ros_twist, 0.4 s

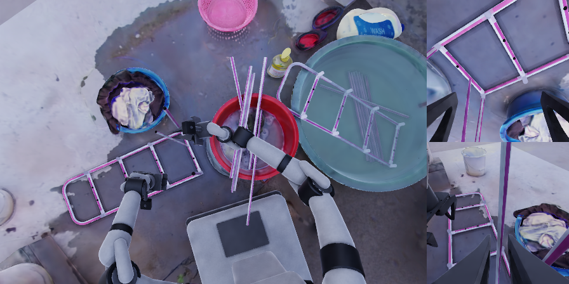R 552 131 435, 19 93 -32, 98 -19 0, 18. L 429 291 274, 9 -4 -99, 39 92 0, 89. Camera 385 43 1384, 10 -4 -99, -30 -95 0

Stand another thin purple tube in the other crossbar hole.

right_twist: {linear: {x: -0.092, y: -0.150, z: 0.014}, angular: {x: -0.50, y: -0.36, z: 0.27}}
right_gripper: {position: 0.018}
left_twist: {linear: {x: 0.000, y: 0.000, z: 0.000}, angular: {x: 0.00, y: 0.00, z: 0.00}}
left_gripper: {position: 0.089}
